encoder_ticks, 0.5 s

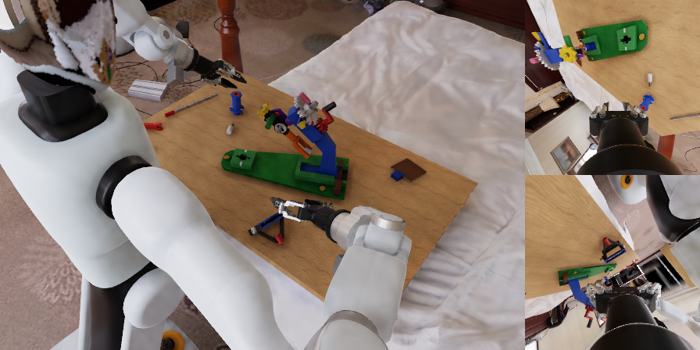R joints 46 -5 -101 111 -104 13 54, 340 -188 256, 19 90 -40, -82 37 44, 100. L joints -88 -58 150 -116 -7 8 -12, 570 216 289, 72 -30 -63, -24 73 -64, 43. Camera -198 -616 1003, 52 49 -70, 69 -72 0
2573,1989,905,3315,869,2200,2657,100,1042,1384,3753,726,1964,2137,1917,43

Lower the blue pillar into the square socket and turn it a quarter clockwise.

2591,1981,945,3341,646,2159,2695,101,1109,1413,3816,786,2223,2253,1854,42
